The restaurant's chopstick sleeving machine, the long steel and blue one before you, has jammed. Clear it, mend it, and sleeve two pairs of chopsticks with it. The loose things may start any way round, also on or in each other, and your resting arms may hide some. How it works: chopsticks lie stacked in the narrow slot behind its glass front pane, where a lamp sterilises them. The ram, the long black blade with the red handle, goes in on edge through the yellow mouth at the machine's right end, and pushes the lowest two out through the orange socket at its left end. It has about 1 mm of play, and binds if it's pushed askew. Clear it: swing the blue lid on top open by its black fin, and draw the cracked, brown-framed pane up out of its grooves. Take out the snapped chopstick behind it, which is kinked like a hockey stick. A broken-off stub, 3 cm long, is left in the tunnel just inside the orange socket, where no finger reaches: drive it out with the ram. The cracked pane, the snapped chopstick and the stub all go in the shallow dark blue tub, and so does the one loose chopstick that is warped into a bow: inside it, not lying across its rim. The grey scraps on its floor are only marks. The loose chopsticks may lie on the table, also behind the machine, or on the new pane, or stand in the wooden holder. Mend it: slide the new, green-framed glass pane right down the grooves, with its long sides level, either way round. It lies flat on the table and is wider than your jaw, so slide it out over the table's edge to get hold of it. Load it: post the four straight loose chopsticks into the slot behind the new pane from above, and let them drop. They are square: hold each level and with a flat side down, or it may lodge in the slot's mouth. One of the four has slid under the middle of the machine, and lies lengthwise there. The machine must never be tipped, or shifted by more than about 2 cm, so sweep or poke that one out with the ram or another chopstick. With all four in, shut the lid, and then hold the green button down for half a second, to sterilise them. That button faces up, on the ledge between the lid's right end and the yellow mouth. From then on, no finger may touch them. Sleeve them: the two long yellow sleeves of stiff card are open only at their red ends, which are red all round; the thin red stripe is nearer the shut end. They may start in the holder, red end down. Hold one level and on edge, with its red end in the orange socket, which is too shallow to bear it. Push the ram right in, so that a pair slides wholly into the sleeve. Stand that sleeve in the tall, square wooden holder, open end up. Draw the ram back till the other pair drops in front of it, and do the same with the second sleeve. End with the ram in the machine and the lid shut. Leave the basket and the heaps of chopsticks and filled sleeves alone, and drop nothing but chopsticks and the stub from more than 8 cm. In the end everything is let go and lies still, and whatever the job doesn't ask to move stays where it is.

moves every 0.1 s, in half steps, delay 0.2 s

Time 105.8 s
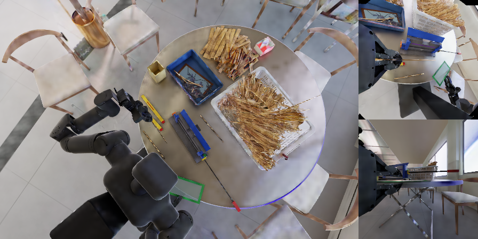C578 R505861194566500575500600500016e470774139 L457804313544585471421521443005e360755279

hold
hold
hold
R500490500
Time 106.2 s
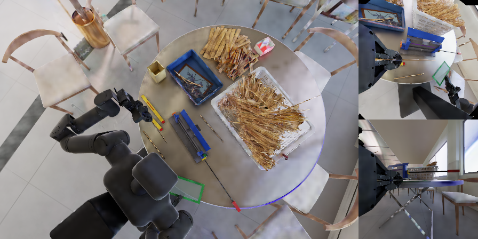C578 R505861195566500575500600499003e470774138 L457804313544585471421521443005e360755279

R500482500
R500474500
R500468500
R498470499
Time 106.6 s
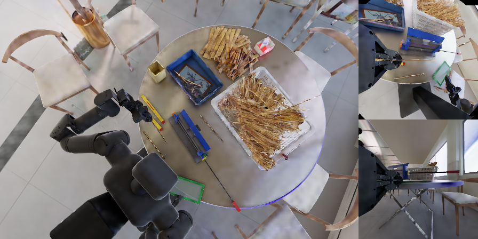C578 R505858195566500575500600499003e469772136 L457804313544585471421521443005e360755279

R499476498
R500486500
R502494501
hold
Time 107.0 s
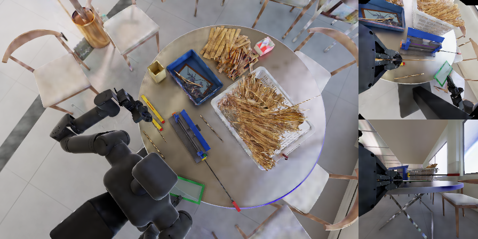C578 R505853195566500575500600500003e469768133 L457804313544585471421521443005e360755279

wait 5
R526480524507492492498e522508496
R586426588526472470498e574524491
R640350652546450443498e639538489
R646286677555436427498e683530494
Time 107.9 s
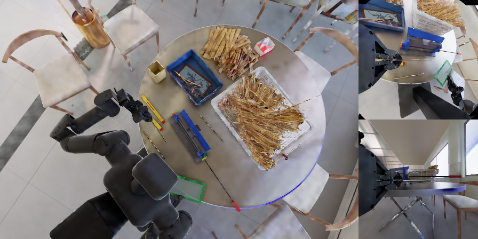C578 R511848202559490580508599506003e478769131 L457804313544585471421521443005e360755279

R602264656552432424498e690506500
R549290609543440433498e663486507
R516364559527460458498e607482507
R504444522511484484498e543490504
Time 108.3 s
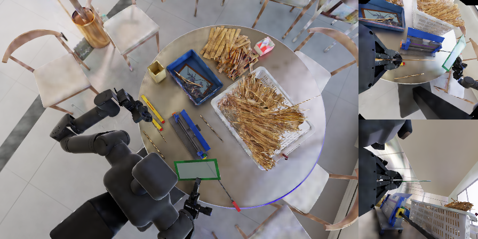C578 R532804232502444583541576551003e505772130 L457804313544585471421521443005e360755279

R499488504
hold
hold
hold
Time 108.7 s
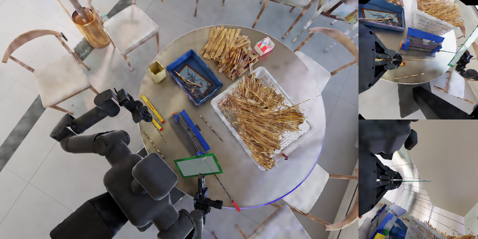C578 R532797234492440580543570557003e516770131 L457804313544585471421521443005e360755279

R504500507e503502503
R513500527497496503498e512504510
R526496552494494507498e524508518
R538488574493492510498e536510525
R540480595492488512498e546512535
R536474611489482509498e554510541
